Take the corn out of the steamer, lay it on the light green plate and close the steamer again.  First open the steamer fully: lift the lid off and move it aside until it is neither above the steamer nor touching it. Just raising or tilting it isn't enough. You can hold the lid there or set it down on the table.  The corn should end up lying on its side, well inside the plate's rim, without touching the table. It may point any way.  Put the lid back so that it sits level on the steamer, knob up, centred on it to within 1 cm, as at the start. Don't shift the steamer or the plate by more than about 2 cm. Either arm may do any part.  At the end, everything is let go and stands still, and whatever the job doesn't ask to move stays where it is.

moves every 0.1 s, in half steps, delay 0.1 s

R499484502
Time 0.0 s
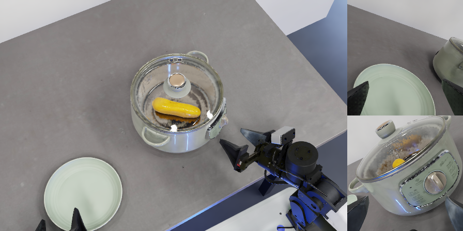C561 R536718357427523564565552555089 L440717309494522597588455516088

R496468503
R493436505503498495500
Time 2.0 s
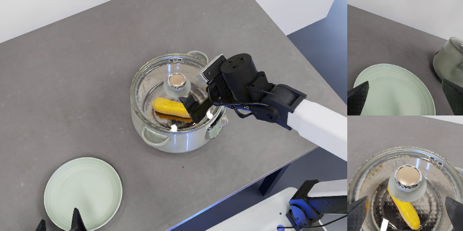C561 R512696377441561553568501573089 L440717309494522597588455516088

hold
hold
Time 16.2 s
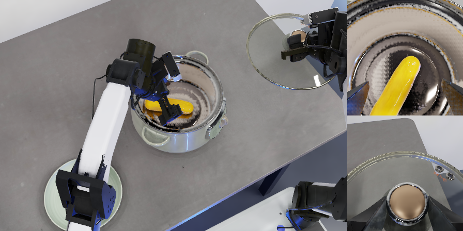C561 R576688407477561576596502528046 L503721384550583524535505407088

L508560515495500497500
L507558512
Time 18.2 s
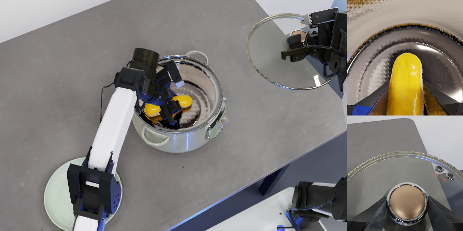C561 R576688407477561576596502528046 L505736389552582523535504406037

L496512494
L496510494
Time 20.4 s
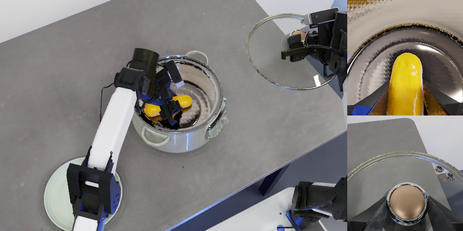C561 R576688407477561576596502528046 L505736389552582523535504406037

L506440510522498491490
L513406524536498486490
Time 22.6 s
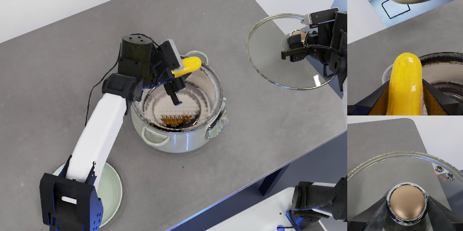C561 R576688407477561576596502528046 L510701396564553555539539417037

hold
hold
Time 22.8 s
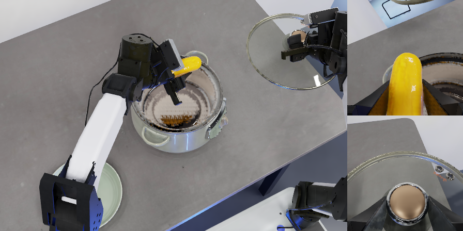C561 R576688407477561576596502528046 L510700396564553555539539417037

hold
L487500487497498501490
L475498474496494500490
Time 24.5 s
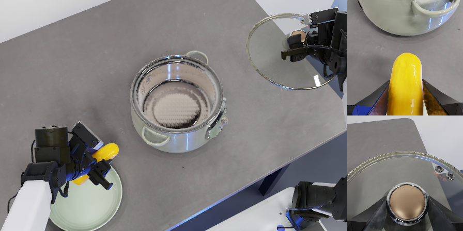C561 R576688407477561576596502528046 L459725344538578549573507432037

L452578456492490503490
L461566467495494502490
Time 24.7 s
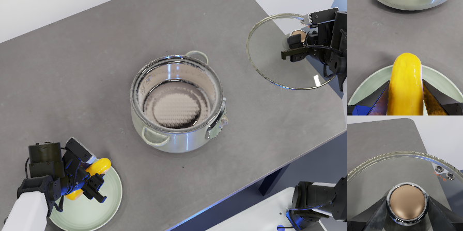C561 R576688407477561576596502528046 L454733338535581547576505435037

L478554485
L494546495
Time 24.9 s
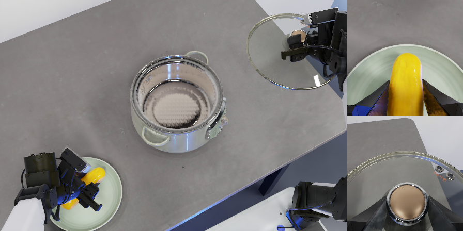C561 R576688407477561576596502528046 L451738336534582546577504437037

L502534501
L502524501
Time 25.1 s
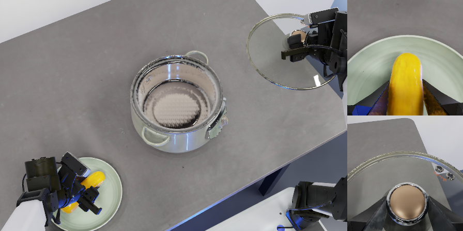C561 R576688407477561576596502528046 L450744335533582546577504437037

R480502495500496500490 L501512503
R461502489500492500490 L500504500
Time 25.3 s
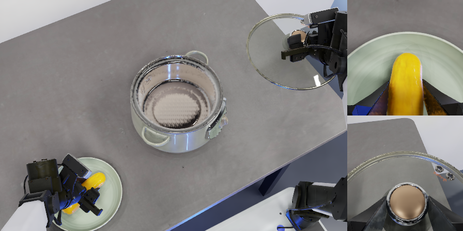C561 R576688407477561576596502528046 L450746335533582547577505437037

R426506479500486500490 L501500498501502498526
R402510474500480500490 L502500496500502500526
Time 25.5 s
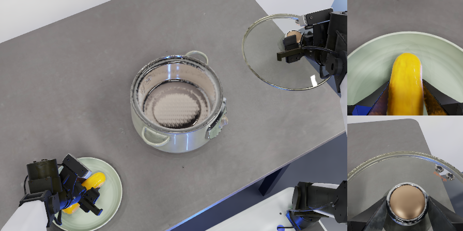C561 R573688406476561576595501530046 L450746335533582547577505437037

R384512469498478499490 L504500497500502500522
R376510467500476500490 L502500496500502500505
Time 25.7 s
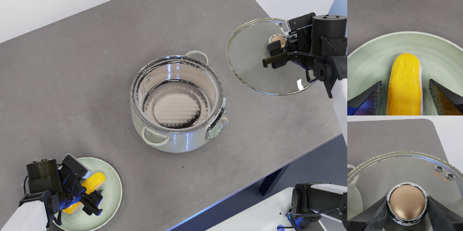C561 R560689403468561572592501540046 L450746335533582547577505437059

R376510467500478500490 L497488492
R377510468500478500490 L494474486
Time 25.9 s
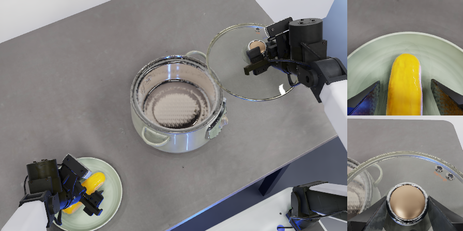C561 R547690399461562569587501548046 L450746335533582547577505437061

R381516470500478500490 L486450473
R385518474502480501490 L482436464
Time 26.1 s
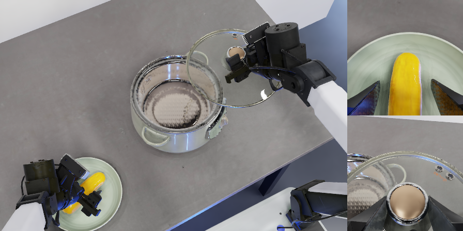C561 R535692395455562564582501557046 L448743334533582548578506437061

R394518479502482501490 L473420451496502498513
R402520481503484499490 L469416440496504498513
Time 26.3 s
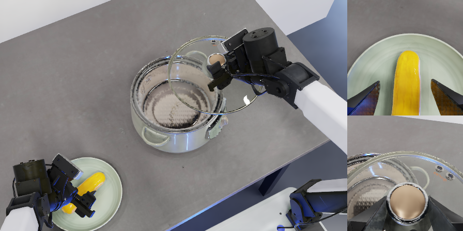C561 R523694392450563559577502564046 L446735332532581549578507438064

R412524483503486499490 L471424441496504498517
R418524486504488500490 L478438445495504497511
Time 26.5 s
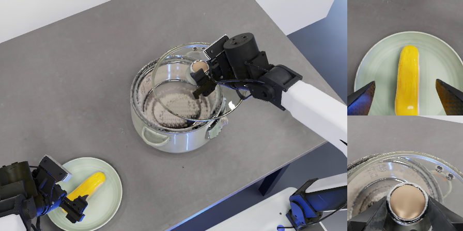C561 R514697389446563555572502569046 L442727327532581549578507438075

R441518493505492503490 L487458458495504497510
R461512498504496502490 L494470468497504496505
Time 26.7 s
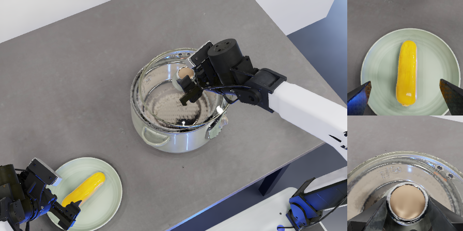C561 R507700387443563552568501573046 L439722323532582548578506438084

R484504505 L500486482
R496504504 L503492490
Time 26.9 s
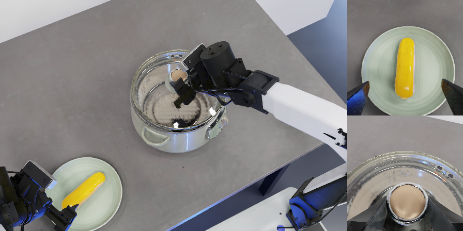C561 R503701387441563551567502575046 L439719321532582548578506438087

R502498505504504500490 L504498496
R502496505504506500490 L504498496
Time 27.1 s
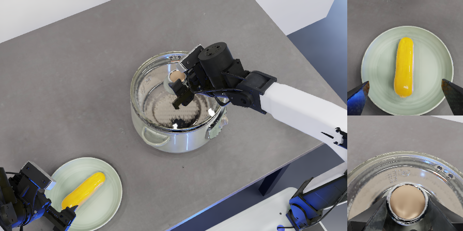C561 R503701386441563551566502575046 L439719321533582548578505438087

R502496505 L504498496
R502498505 L504498496
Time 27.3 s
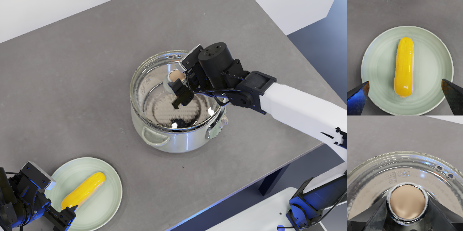C561 R503701387441562552567501574046 L439719321533582548578505438087

R504500506 L504498496
R504500504 L504498497
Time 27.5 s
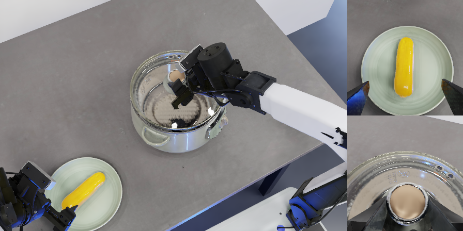C561 R503701387442562552567501574046 L439719320533582548578505437087

R504500504 L504498497
R504500504
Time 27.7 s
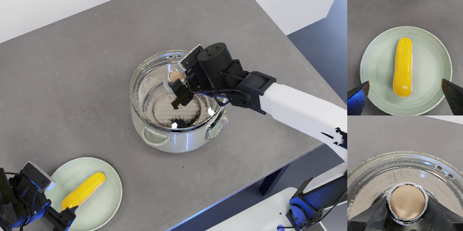C561 R503701387442562552567501574046 L439719320533582547578505437087

R504500506
R502500505
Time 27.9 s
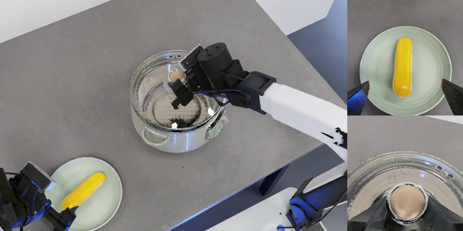C561 R503701387442562552567501574046 L439719320533582547577505437087

R503498504
hold
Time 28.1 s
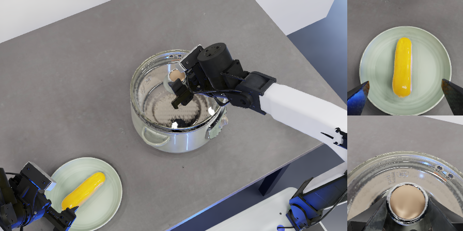C561 R503701387442562553568501574046 L439719320534582547577505437087

hold
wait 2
R503508504
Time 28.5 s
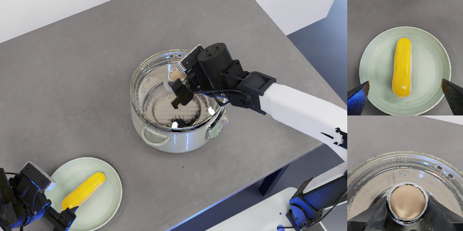C561 R503701387442562553568500573046 L439719320534581547577505437087

R503518504
R503524504
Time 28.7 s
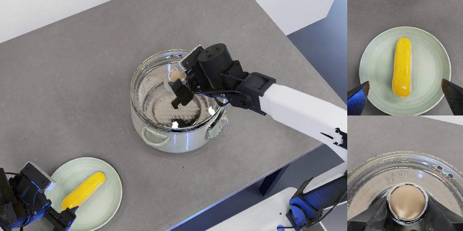C561 R503702387442562553568500573046 L439719320534581547577505437087

R503524504
R499522502
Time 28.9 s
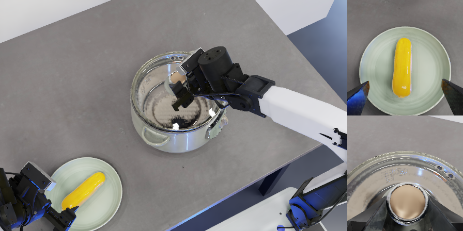C561 R503704387443562554568500573046 L439719320534581547577505437087

R499522502
R499514502
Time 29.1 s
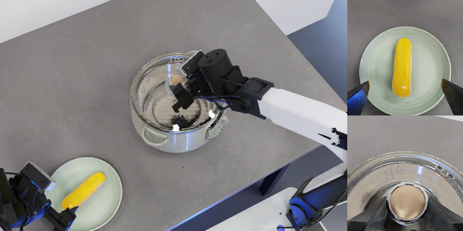C561 R503705387442562554568500573046 L439719320534581547577505437087

R499508502
R502508501499500497528
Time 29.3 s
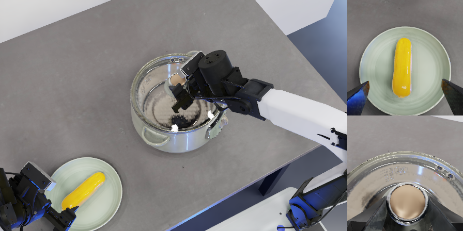C561 R503706387442561554569501573046 L439719320534581547577505437087

R502508501499500497528
R502510501499500497523
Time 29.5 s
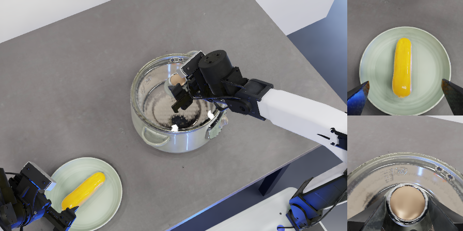C561 R503704388441559555569501573057 L439719320534581547577505437087

R511532492491500491506
R512540488490500488500
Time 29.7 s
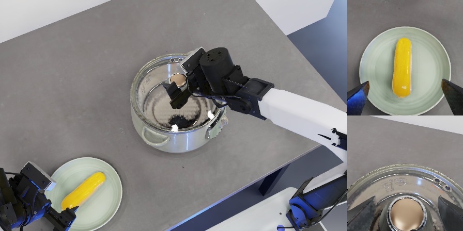C561 R502701389439555557569501573071 L439719320534581547577505437087

R512542488488500488500
R512542488489500486500
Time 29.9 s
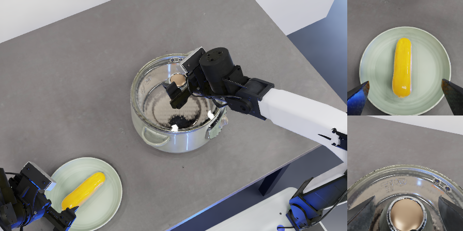C561 R502701389439555557569501573072 L439719320534581547577505437087

R514542489489500486500
R514542489488500488500
R524532478488500488500
R533522469488500488500
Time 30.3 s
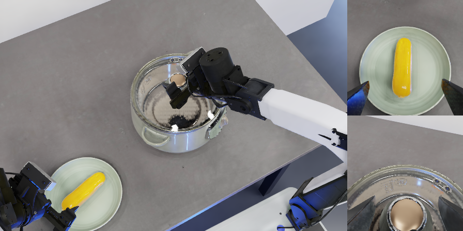C561 R502701389439555557569501573072 L439719320534581547577505437087

R551506452489500486509
R563498440487500485509
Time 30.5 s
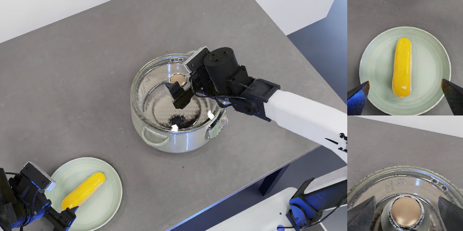C561 R504698387439554558569501573074 L439719320534581547577505437087

R568496435486500484510
R566500439486500484506
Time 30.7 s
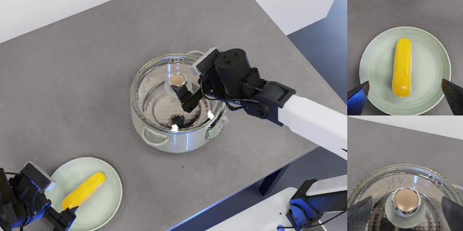C561 R509692382438553558569500573081 L439719320534581547577505437087

R552512450486500484506
R541518462487500485500
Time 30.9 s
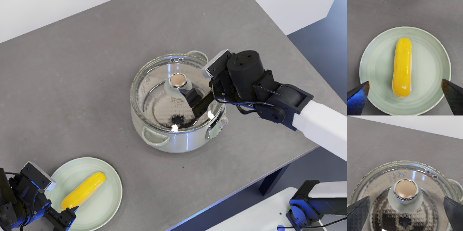C561 R513688378438554558569500573086 L439719320534581547577505437087

R526534475487500485500
R517538484487500485500
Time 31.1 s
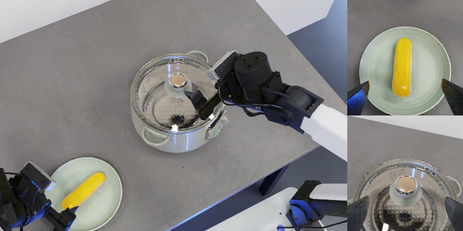C561 R516686376439554557569500573088 L439719320534581547577505437087

R512540488487500485500
R512540490487500487500
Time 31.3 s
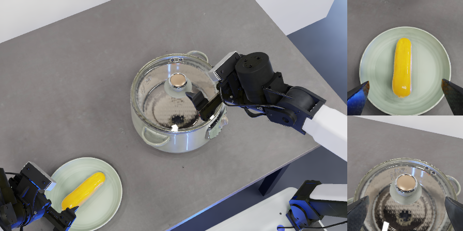C561 R516686375439555557568500573088 L439719320534581547577505437087

R512540490488500488500
R512540490488500488500
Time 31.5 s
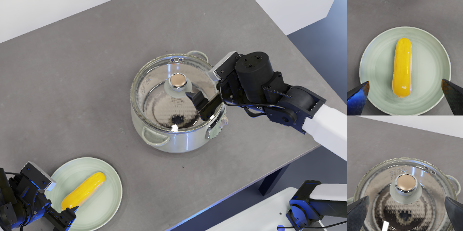C561 R516686375439555557569500573088 L439719320534581547577505437087

R512540490488500488500
R512540490488500488500
R512540490488500488500
R512540490488500488500
R509532491490500488500
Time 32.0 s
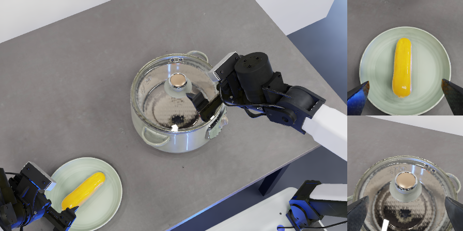C561 R517688375440557556569500573088 L439719320534581547577505437087

R505520494495500493500
R504510497
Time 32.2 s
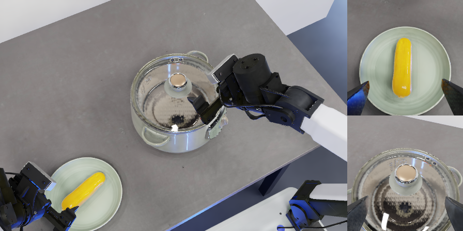C561 R517690374442560555569500573088 L439719320534581547577505437087

R503506499
R503504499
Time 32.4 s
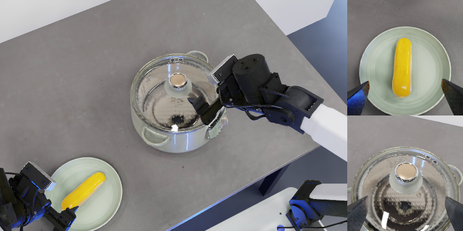C561 R517691374442560555569500573088 L439719320534581547577505437087

hold
R503504499
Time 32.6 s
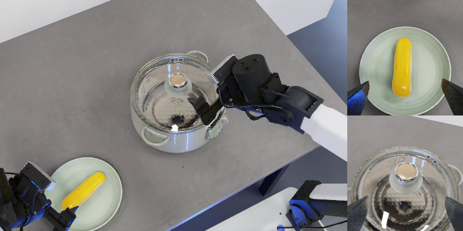C561 R517691374442560555569500573088 L439719320534581547577505437087

R501504498
R501504498
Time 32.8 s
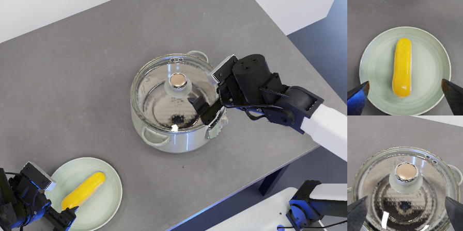C561 R517691374442560555569500573088 L439719320534581547577505437087

R503504499
R503504499
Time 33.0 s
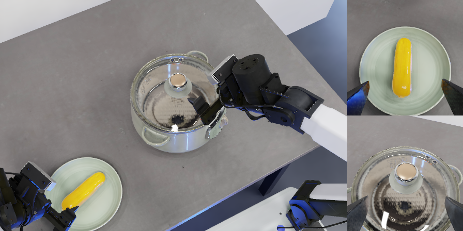C561 R517691374442560555569500573088 L439719320534581547577505437087

R501504498
R501504498
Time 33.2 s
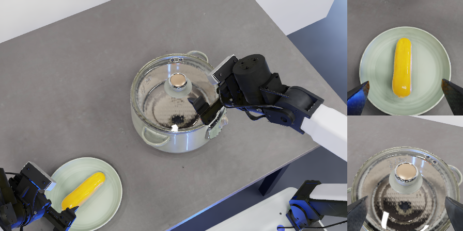C561 R517691374442560555569500573088 L439719320534581547577505437087

R502504501
R502506501
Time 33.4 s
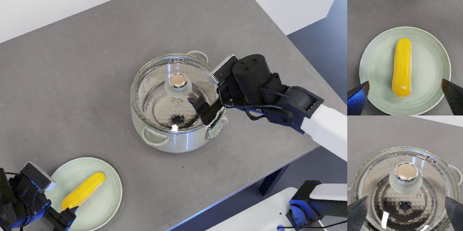C561 R517691374442560555569500573088 L439719320534581547577505437087

R501504498
R501504498
R501504498
R501504498
R501504498
R501504498
R500504500
done
